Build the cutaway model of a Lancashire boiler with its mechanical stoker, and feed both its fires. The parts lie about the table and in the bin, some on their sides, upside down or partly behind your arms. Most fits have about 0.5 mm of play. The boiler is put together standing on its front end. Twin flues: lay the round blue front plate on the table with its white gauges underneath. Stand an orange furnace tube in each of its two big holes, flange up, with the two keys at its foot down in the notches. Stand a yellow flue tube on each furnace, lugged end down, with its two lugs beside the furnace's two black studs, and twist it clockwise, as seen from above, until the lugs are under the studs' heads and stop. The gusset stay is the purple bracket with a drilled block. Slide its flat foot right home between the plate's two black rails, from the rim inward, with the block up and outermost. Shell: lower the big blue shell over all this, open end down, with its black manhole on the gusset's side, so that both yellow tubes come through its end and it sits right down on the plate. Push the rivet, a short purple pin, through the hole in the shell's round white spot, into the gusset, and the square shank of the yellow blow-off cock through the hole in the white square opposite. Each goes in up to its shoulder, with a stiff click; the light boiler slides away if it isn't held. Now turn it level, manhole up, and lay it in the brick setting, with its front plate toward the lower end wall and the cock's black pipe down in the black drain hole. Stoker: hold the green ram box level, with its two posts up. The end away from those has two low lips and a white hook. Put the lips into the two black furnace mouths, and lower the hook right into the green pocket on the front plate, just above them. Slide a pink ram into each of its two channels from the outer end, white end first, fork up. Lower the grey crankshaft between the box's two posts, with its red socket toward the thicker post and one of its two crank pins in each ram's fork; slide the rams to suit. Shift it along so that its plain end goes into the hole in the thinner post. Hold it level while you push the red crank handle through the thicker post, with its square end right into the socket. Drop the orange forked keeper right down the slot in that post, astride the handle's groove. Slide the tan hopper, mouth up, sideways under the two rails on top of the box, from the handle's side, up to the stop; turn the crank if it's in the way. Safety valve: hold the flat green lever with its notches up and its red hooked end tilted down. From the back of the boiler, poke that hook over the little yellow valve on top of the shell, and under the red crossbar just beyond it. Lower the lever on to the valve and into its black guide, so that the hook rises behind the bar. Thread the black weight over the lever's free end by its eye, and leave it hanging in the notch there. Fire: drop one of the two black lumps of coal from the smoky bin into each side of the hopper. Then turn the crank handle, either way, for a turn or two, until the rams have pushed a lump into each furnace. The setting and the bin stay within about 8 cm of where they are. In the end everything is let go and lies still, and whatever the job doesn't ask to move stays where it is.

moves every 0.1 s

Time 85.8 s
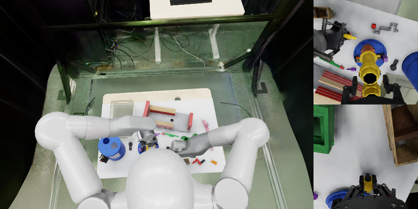C564 R510806299475597501497500400015e591693301 L486761308502600499406501465053e419655295

R499506500
R500507500
R500507500
R500505500
